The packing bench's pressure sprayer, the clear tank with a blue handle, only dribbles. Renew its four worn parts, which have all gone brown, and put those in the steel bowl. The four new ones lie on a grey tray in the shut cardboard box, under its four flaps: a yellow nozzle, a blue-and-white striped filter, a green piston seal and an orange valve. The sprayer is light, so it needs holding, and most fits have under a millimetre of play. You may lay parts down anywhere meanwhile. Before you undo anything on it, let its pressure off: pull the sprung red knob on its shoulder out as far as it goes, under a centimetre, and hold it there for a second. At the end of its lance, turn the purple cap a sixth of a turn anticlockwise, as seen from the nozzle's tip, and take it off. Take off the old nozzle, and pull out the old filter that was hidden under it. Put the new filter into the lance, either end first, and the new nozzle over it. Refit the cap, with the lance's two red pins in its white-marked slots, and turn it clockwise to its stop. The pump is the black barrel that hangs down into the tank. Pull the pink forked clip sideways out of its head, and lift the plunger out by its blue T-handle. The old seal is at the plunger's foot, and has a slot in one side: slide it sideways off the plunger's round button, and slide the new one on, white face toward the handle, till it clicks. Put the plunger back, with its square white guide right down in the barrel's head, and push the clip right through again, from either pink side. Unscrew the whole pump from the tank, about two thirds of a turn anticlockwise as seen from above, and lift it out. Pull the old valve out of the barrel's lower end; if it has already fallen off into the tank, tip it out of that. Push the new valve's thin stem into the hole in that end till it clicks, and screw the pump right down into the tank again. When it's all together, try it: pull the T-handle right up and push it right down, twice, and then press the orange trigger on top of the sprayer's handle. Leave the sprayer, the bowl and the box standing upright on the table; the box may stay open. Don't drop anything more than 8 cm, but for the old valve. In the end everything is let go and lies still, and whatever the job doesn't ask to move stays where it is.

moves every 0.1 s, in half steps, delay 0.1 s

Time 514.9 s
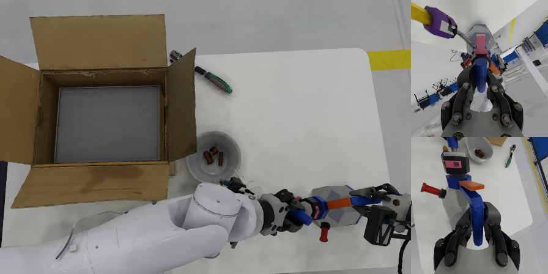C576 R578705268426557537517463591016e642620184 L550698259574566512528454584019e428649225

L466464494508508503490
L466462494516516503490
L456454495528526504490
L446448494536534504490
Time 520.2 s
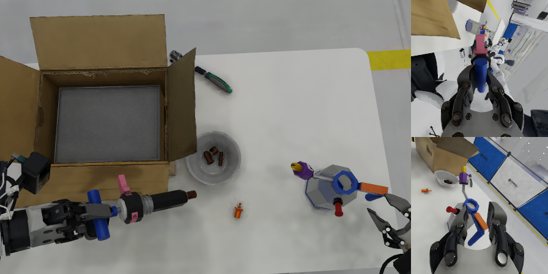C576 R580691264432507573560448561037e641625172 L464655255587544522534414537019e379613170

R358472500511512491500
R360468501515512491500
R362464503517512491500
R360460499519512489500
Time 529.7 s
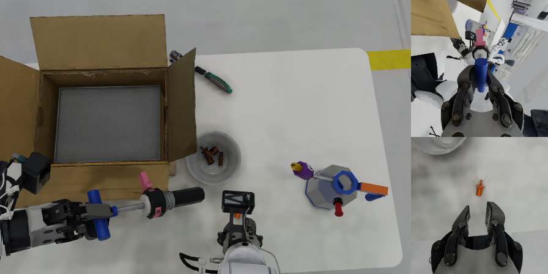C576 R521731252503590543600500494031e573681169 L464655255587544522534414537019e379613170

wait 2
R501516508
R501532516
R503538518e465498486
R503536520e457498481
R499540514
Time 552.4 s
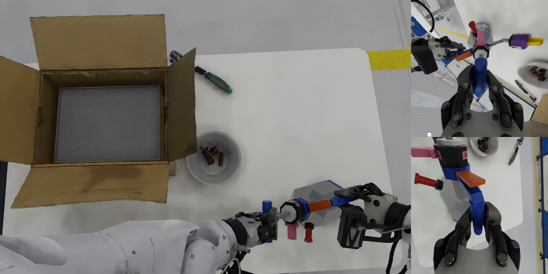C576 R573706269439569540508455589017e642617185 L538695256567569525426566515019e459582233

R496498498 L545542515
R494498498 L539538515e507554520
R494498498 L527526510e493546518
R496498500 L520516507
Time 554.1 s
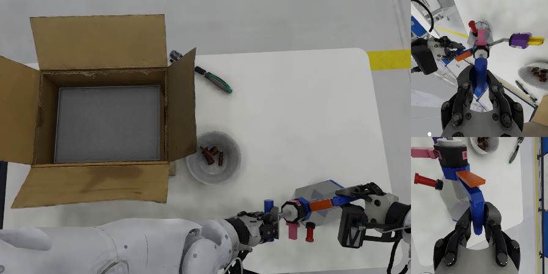C576 R573706269439569540508455589017e642617185 L540697257567569526426566515019e455585235

R496498498 L539538513
R496498498 L527526510
R496498498 L520518507
L510508503e494518506
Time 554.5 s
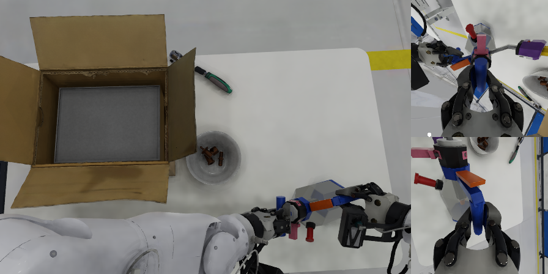C576 R573706269439569540508455589017e642617185 L545701258567569526426566515019e459591237

L504504502e490512505
R494498498
R494498498
R496498498
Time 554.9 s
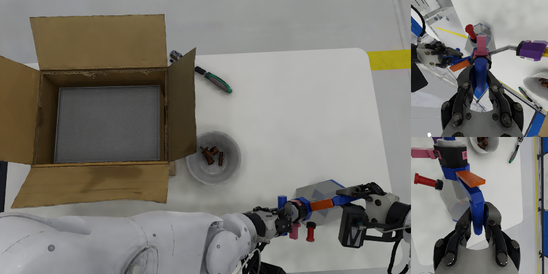C576 R573706269439569540508455589017e642617185 L545702258567569525426566515019e458592237

R496498498
R494498498
R494498498
R496498498
R496498498
R494498498
R494498498
R496498498
R496498498 L500500500
R496498498 L500498500
R496498500 L500498500500500498516
R496498500 L500500500500500498516
L500500500500500500514
R506502504 L496504500
R508502505 L496506500
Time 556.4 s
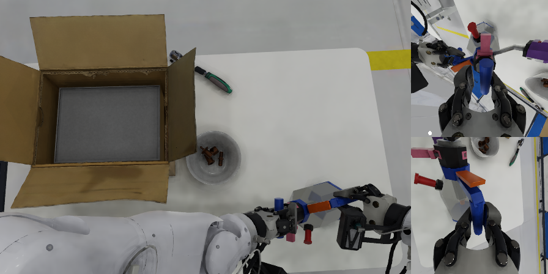C576 R571705268438568539507456589017e642617185 L545701258568568525427567516034e458592237

R506502504 L498504500
R504502504
R504500502 L500512474504498500500
L502520448508496499500
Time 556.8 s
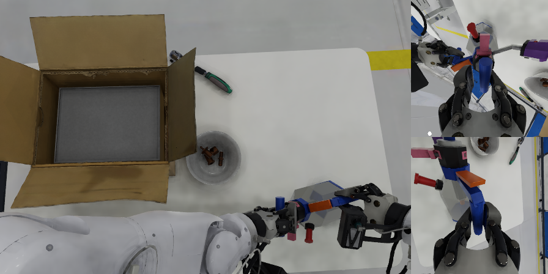C576 R572706268439568539508456589017e642617185 L545701259568568528427566516034e459594238

L511536427510492497500e517552509
L519542433514488497500e523576510
L527540458510492497493
L531534486504498498493
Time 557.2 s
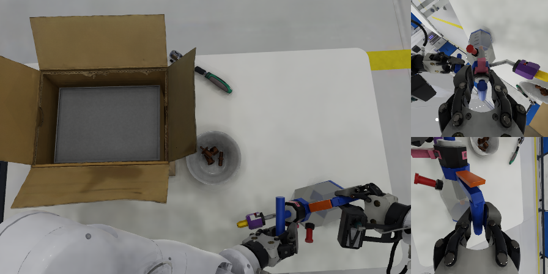C576 R572705268439568539508455589017e642617185 L549709246567564538427566517032e462603239

L518518507502498498468
L506506506502498500472e490518503
L500502500500500500479e488512503
L498502500498500500480
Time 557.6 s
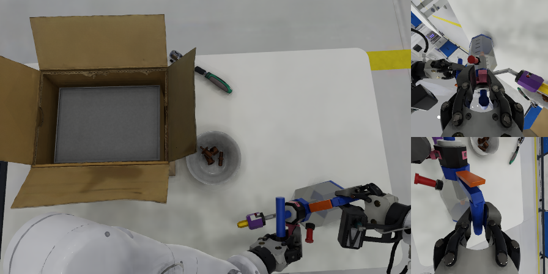C576 R572706268439569539508455589017e642617185 L551710248567563539427567518022e464608239

L498500500500500500480
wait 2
L498500504
L497498508
L498498506
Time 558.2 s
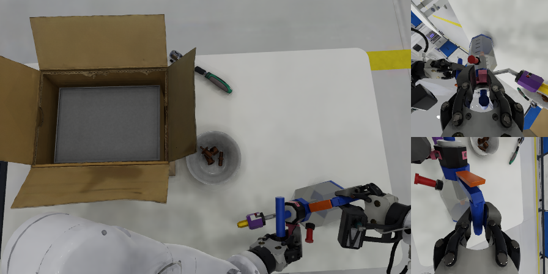C576 R572705268439568539508455589017e642617185 L551710248567563539428567518022e463608239

L500498506e486508503
L500498504e486510503
hold
hold
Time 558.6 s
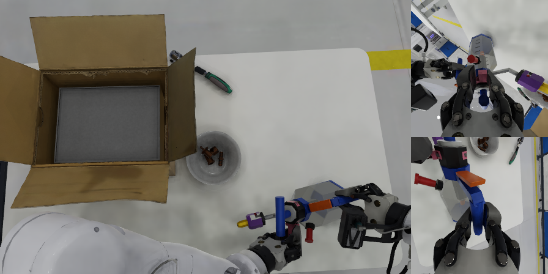C576 R572705268439568540508455589017e642617185 L551710248567563539428567518022e462609239

hold
L500500502500498500516
L500500502500498500516
L500500502500500500513
hold
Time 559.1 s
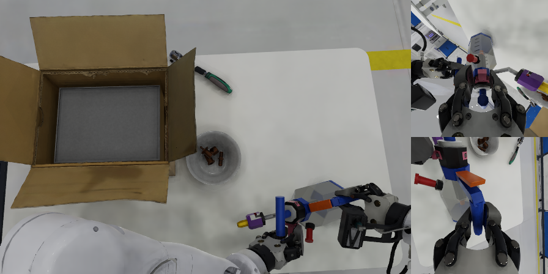C576 R572705268439568540508455589017e642617185 L550710249567563540427566517035e461609239

hold
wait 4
L477478486
L454456473
L451442461494500498500
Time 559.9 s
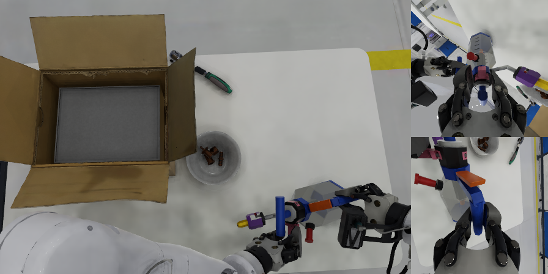C576 R572705268439568539508455589017e642617185 L545705246567563539427567517035e457604239

L461440455490502493500
L492438467483504489500
L515438479475504486500
L536438525483504491490
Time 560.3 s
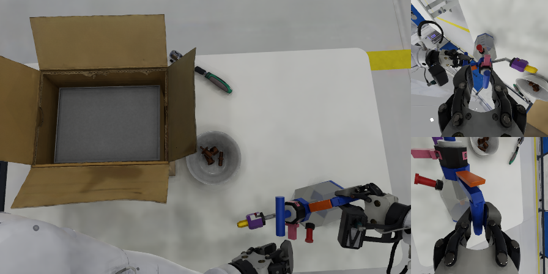C576 R572705268439568539508455589017e642617185 L543695240572563530432573510035e450596239

L544444561492504499490
L552460598500504506479
L555474610503504510484
L548500583502506506479
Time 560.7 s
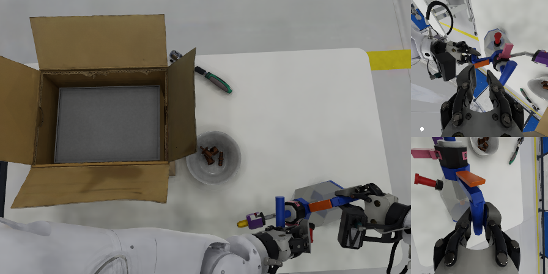C576 R572705268439568539508455589017e642617185 L552688255570567524429570509014e450592238

L543514551498506500486
L521518519496504500495
L507506509
hold
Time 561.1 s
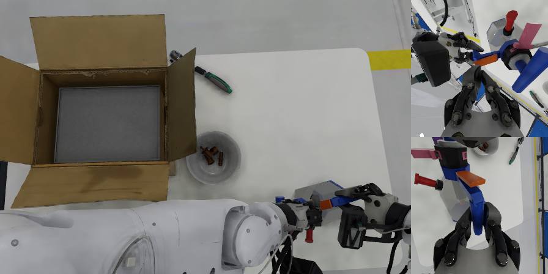C576 R572705268439568539508455589017e642617185 L558690261571567522430570511000e455594238

hold
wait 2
L512512501
L524524504500502498500
L524524504
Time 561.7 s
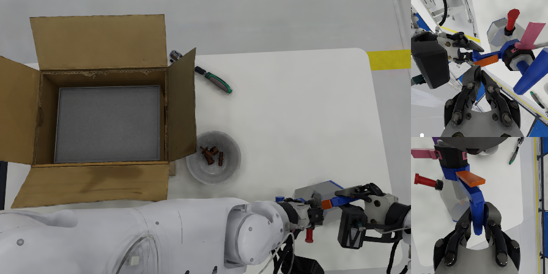C576 R572705268439568539508455589017e642617185 L560692261571567521430571511000e457596238

L518518505
L516514507
L516514505
L508510503
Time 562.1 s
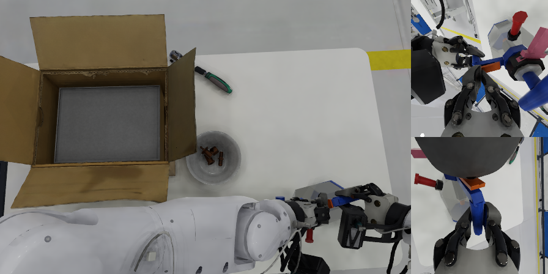C576 R572706268439569539508455589017e642617185 L564695262572567521431571511000e459600239

L502504502e494512502
Le492510503
hold
hold
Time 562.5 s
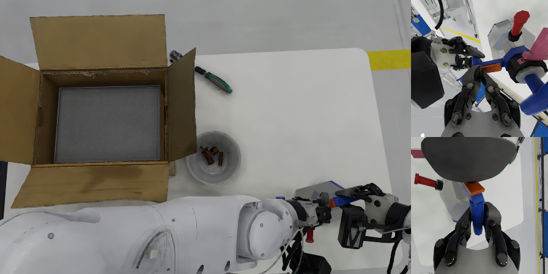C576 R573706268439569539508456589017e642617185 L564695262572567521431571512000e459601239

hold
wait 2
L470474492500500500523
L441448484500500500523
L417420476500500500525
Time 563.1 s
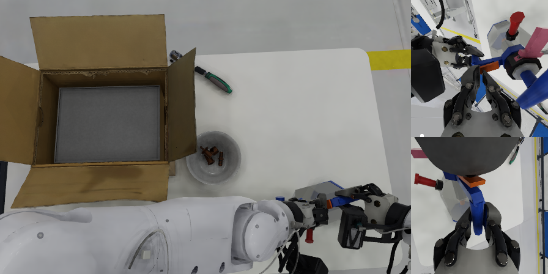C576 R572705268438568539508456589017e642617185 L558691261571567521430571511019e453596238

R504502502 L410408468500500498511
R492496505494502506490 L398408469500500498506
R481490509487502513490 L392414473
R461492511490502529490 L383422478
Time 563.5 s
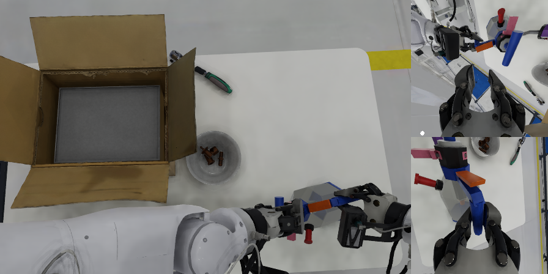C576 R570705268436568536510461591017e642621185 L538673257572566521431571510030e433581230

R453500511491504538490 L381428480e396432415
R448514502489504541490 L379432484500502502500e398442401
R448518500489504541490 L377434486
R446524500489504539490 L377432488
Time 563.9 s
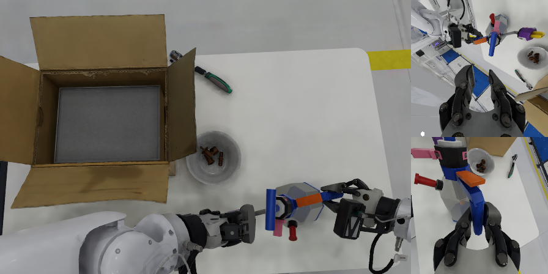C576 R560705270420549534521470593017e638633186 L513659253572567520430571512030e412571211

R446528498489504539490 L379430484
R442534498489502541490 L399438487
R440538498491502543490 L419446488502498498500
R442542498491504541490 L456470493
